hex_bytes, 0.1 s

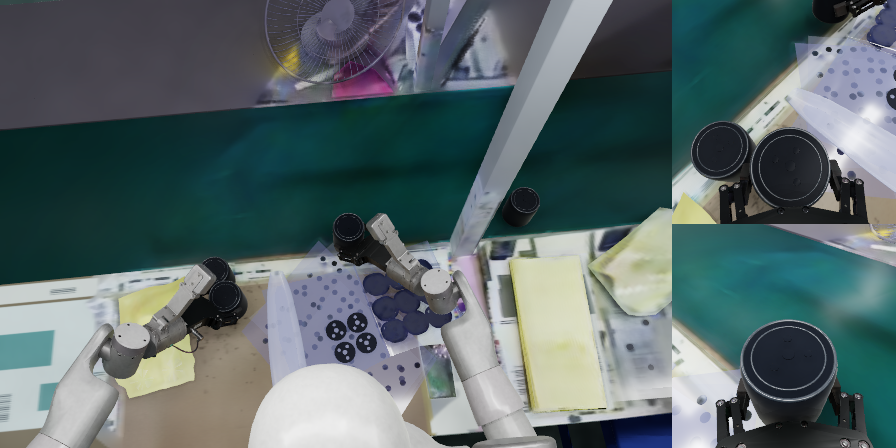R 13 1212 491, -67 41 62, 68 0 73, 70. L -257 1172 334, 47 69 55, 76 0 -65, 70. Camera 1293, -2 92 40, 100 2 0

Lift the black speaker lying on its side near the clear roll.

80C7897F18557FC7CA2E27557C381B7C980E8312C0
